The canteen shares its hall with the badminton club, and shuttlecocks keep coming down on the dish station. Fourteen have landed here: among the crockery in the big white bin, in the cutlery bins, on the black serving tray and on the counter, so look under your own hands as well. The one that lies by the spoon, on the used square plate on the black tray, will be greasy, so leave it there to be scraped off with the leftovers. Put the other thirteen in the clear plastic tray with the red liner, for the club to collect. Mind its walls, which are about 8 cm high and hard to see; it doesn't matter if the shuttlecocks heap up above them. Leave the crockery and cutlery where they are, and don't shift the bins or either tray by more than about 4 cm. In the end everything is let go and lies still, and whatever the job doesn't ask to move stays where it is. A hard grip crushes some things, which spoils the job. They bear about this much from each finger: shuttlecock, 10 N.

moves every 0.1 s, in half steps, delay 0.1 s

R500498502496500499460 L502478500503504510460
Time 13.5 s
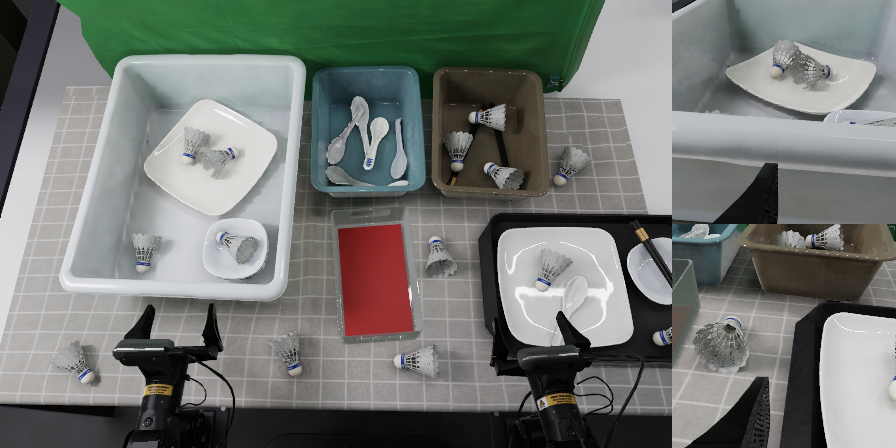C567 R570721300493532594600496509100 L425716304501523597600496500100

R499496506490500501460 L502456500505506523460
R498492512482502499471 L510430497506516543471
R497490518478502501490 L521416497506524559490
R496482530471502502500 L537426493502538573500
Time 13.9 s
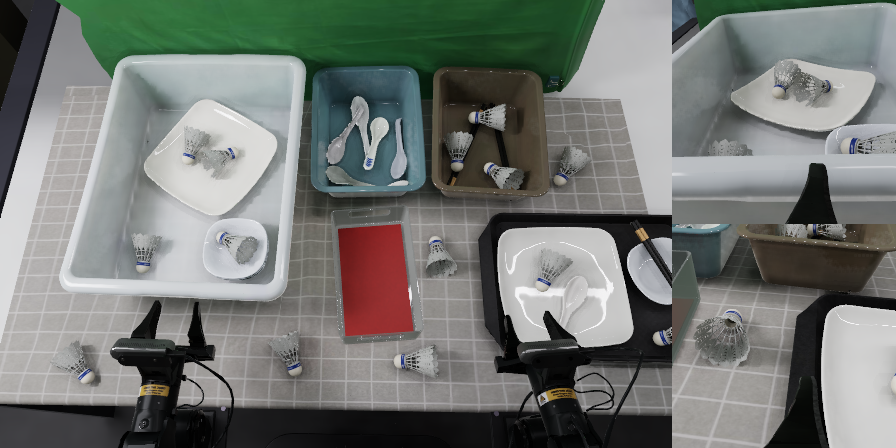C567 R570721301493541591600497509057 L426706303503520598599515494056

R496478540469504504500 L552438489499548581500
R486476553466504509500 L563458487498558583500
R479480562464504515500 L567470485497562580500
R457498560457500520500 L567484485497564578500
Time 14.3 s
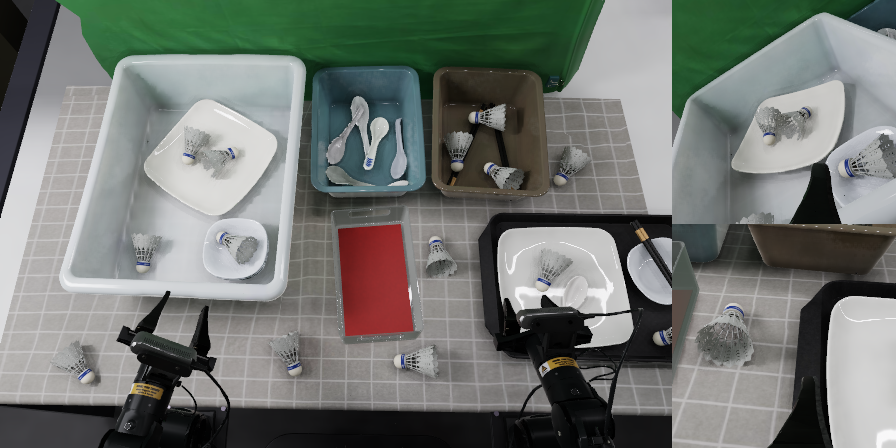C567 R568717309493557582600503507057 L436698301523525594576556467056

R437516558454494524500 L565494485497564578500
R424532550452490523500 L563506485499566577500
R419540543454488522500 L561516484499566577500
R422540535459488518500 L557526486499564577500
